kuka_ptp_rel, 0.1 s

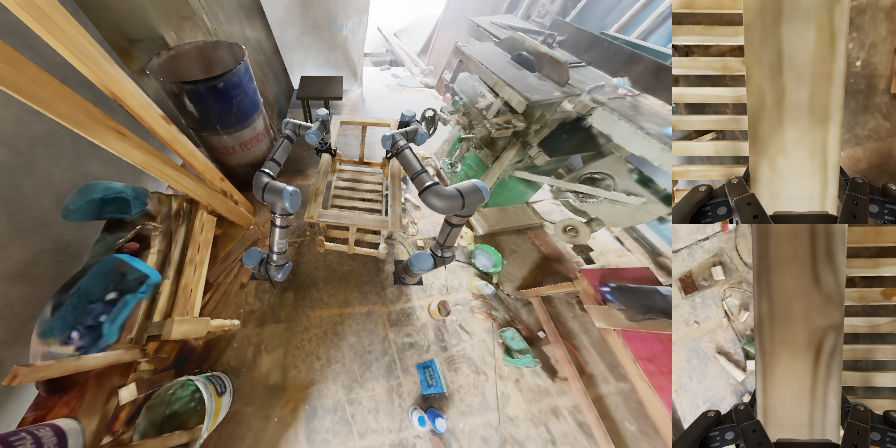R joints -68 -108 -68 -98 90 -151, 610 -361 511, -6 -3 -100, 12 99 -4, 70. L joints -109 -127 -43 -99 89 -192, 660 81 496, 1 -3 -100, 13 99 -2, 73. Camera -329 -19 1390, 49 2 -87, 3 -100 -1

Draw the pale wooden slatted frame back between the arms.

R: PTP_REL {A1 -0.22, A2 -0.58, A3 0.45, A4 0.14, A5 -0.01, A6 -0.23}
R: GRIP(53.6)
L: PTP_REL {A1 0.03, A2 -0.86, A3 1.15, A4 -0.28, A5 0.01, A6 0.02}
L: GRIP(56.9)
